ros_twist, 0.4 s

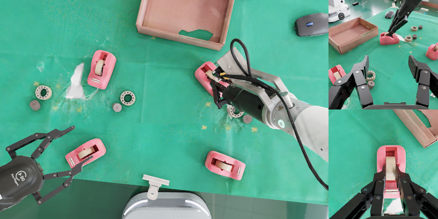R 567 -122 57, 38 32 -87, 65 -76 0, 16. L 407 175 212, 50 -81 -31, -85 -53 0, 64. Camera 451 2 709, 5 1 -100, 1 -100 -1

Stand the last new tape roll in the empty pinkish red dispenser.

right_twist: {linear: {x: -0.023, y: -0.018, z: 0.056}, angular: {x: 0.00, y: 0.00, z: 0.00}}
right_gripper: {position: 0.030}
left_twist: {linear: {x: 0.000, y: 0.000, z: 0.000}, angular: {x: 0.00, y: 0.00, z: 0.00}}
left_gripper: {position: 0.065}
